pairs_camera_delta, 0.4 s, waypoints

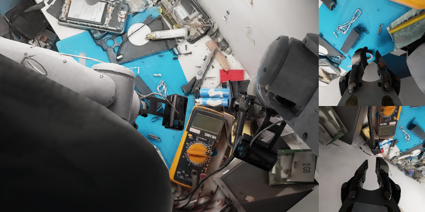R 186 -4 756, 0 16 99, -92 -39 7, 22. L -59 30 873, 9 16 98, -14 98 -15, 20. Camera 934, 0 -16 -99

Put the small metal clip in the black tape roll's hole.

R: position x=+0 y=+0 z=+0 grip=+1 | L: position x=+46 y=+36 z=+5 rotation rx=+0.8 ry=-3.4 rz=+15.3 grip=+1
